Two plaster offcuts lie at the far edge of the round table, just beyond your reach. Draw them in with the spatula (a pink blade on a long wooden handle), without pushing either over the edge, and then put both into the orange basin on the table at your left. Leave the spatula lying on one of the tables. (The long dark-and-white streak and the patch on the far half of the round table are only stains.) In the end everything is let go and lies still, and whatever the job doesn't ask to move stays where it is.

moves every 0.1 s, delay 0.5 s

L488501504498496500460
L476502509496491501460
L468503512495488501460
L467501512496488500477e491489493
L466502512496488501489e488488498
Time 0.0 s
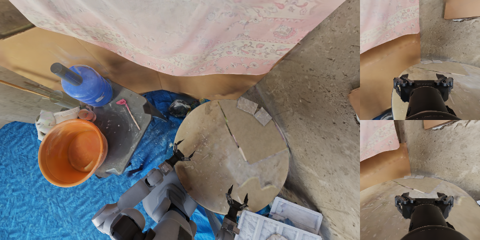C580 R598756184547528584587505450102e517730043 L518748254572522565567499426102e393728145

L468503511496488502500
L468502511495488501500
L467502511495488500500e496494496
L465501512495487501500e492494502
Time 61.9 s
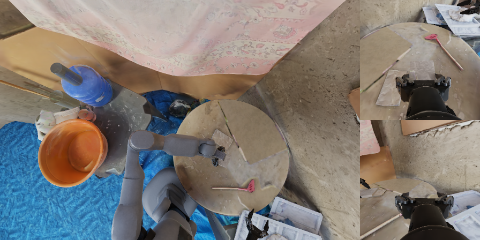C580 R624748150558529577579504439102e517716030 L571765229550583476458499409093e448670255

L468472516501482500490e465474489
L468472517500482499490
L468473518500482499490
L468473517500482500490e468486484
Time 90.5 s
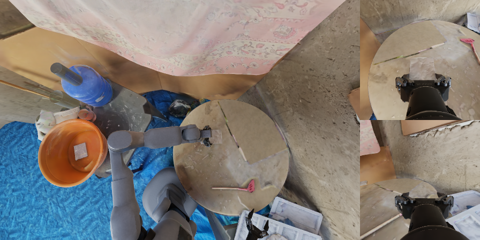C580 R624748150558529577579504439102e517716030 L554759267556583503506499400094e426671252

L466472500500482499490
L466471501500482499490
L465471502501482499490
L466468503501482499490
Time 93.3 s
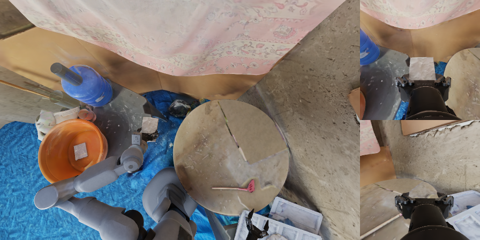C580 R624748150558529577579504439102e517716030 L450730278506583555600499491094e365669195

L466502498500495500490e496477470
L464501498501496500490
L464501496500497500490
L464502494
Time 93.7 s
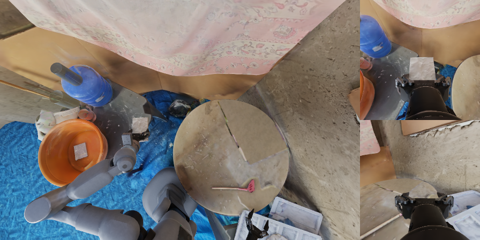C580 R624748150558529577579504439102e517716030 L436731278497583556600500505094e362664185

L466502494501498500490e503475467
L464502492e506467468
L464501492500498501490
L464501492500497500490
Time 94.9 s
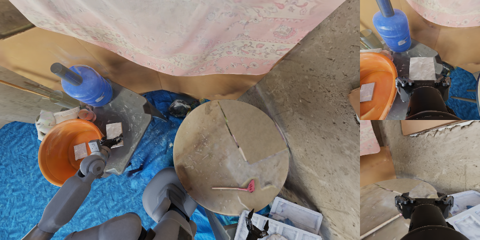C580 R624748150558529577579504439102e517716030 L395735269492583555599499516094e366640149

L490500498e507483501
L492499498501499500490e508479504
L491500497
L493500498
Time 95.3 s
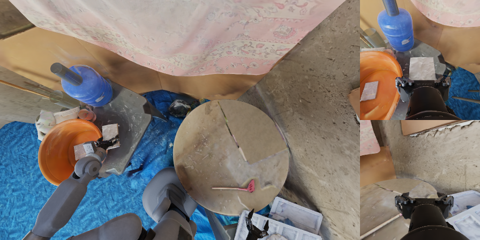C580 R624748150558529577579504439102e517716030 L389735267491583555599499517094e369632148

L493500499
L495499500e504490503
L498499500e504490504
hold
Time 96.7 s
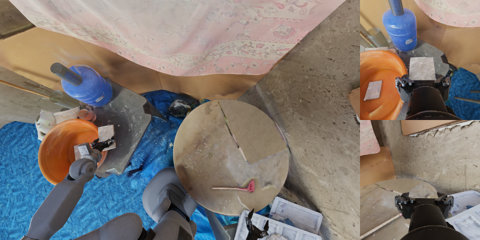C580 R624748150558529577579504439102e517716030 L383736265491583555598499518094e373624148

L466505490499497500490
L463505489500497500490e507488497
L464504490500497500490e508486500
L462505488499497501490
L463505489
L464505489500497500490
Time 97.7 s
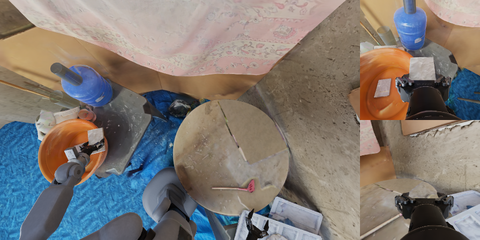C580 R624748150558529577579504439102e517716030 L365737260489583555598499521094e376620145

L464508490500498500490
L465509490500497500490
L469515491
L474521493500498500490
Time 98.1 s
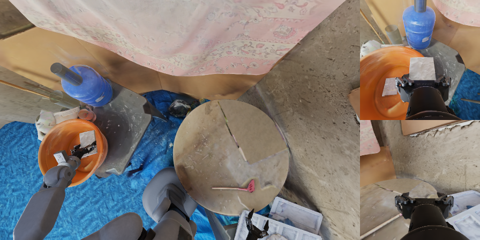C580 R624748150558529577579504439102e517716030 L351739256488583555597499523094e377620144

L480529493
L485532495
L493536497
L497537499
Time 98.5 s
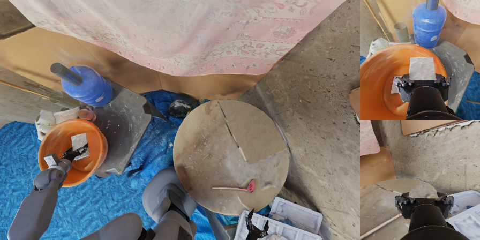C580 R624748150558529577579504439102e517716030 L338742252486583554597499526094e375622144

L498535499
L499535499e490518514
L498537498e490520515
L499536498
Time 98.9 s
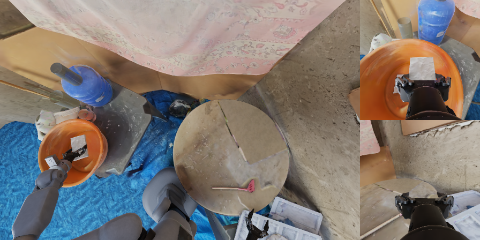C580 R624748150558529577579504439102e517716030 L331753250485583554596499527094e371629147

L498536498
L499537499
L500536499
L499531499
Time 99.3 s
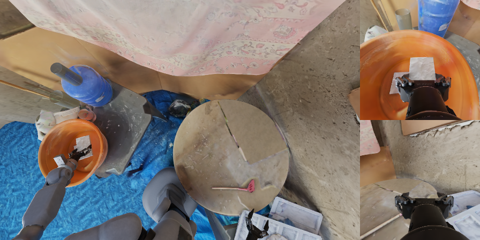C580 R624748150558529577579504439102e517716030 L331767250486583554596499527094e367637151

L498527499
L498523499
L498518499
L499514499
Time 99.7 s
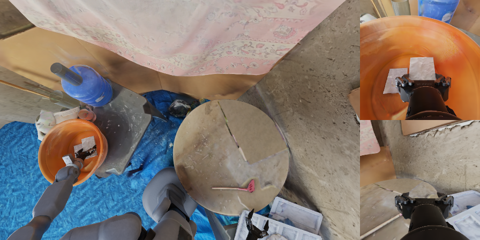C580 R624748150558529577579504439102e517716030 L331782250486583554596499527094e363646156

L499512499
L500510500
L500509500
L500509500
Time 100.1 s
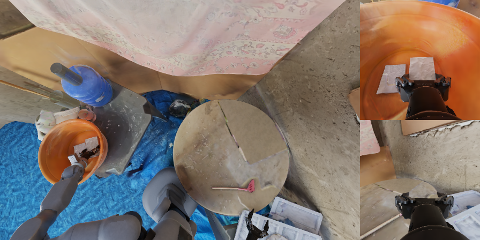C580 R624748150558529577579504439102e517716030 L331791250486583554596499527094e362654159

L500509500
L500508500
L500506500
L500503500
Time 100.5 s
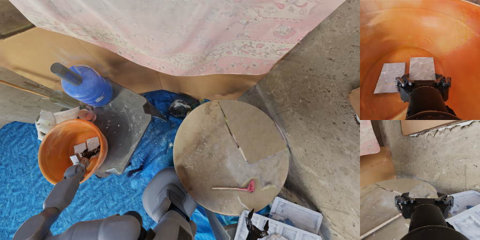C580 R624748150558529577579504439102e517716030 L331796249485583554596499527094e361657160

hold
hold
hold
L500501500500500500514
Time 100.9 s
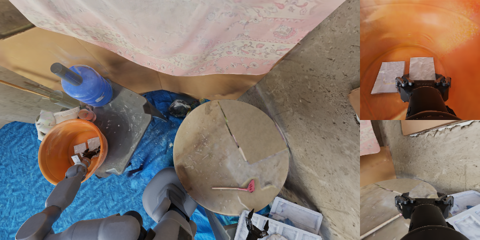C580 R624748150558529577579504439102e517716030 L331798249486583554596499527094e361659160

L500501500500500500509
L500501500500500500508
hold
hold
hold
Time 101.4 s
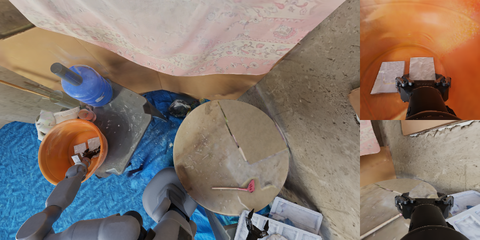C580 R624748150558529577579504439102e517716030 L331799249485583554596499527094e361660161

hold
L500488500
L500475500
L499457501
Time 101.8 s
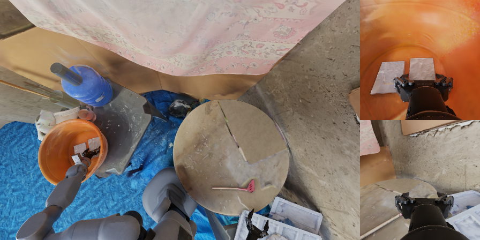C580 R624748150558529577579504439102e517716030 L331799250485583554596499527101e361659160

L502447500
L502442502
L504443502
L503442502
L503442501
L505442500
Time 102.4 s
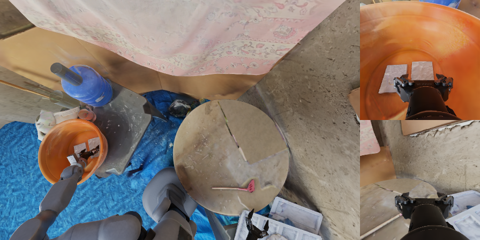C580 R624748150558529577579504439102e517716030 L330787249485583553596500528101e363651157

L508442498
L512443495e526460486
L515444493e529461486
L512468496
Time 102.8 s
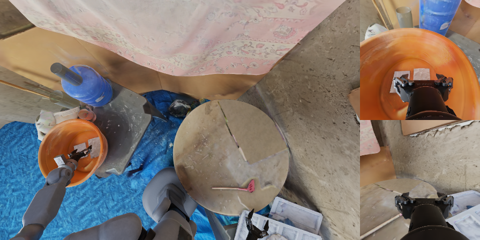C580 R624748150558529577579504439102e517716030 L330764249485583553596499528101e368634151

L506490500
L504501500
hold
hold
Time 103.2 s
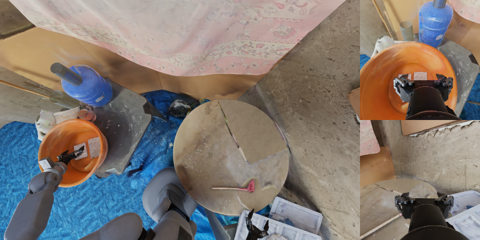C580 R624748150558529577579504439102e517716030 L332740247485583554596499528101e376620145

hold
hold
hold
hold
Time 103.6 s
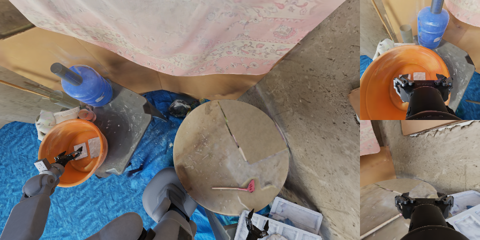C580 R624748150558529577579504439102e517716030 L334735247485583554596499528101e380615143

hold
hold
hold
hold
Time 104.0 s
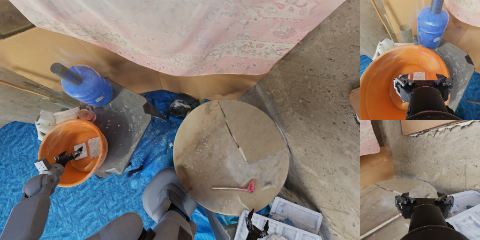C580 R624748150558529577579504439102e517716030 L335735247485583554596499527101e380615143

hold
hold
hold
hold
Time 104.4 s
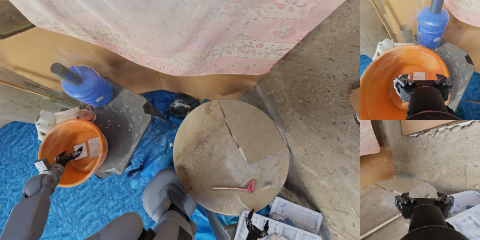C580 R624748150558529577579504439102e517716030 L335735247485583554596499527101e380615143

done
